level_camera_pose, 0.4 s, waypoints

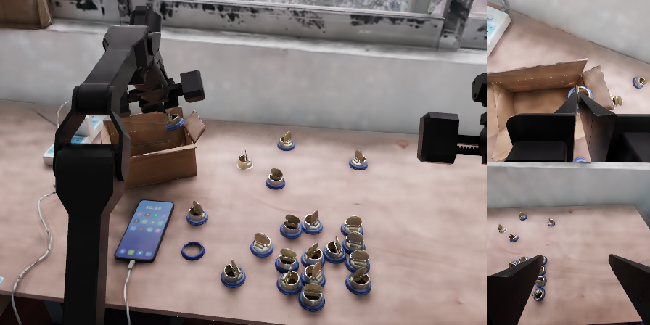R 323 344 497, 14 64 75, 98 -1 -17, 85. L -166 459 814, 8 82 57, 98 -18 12, 1. Camera 623, 0 59 81, 100 0 0
R581586374514564575598499483085 L458615454508582557598482512001

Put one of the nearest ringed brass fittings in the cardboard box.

L459626454510586551598482511000
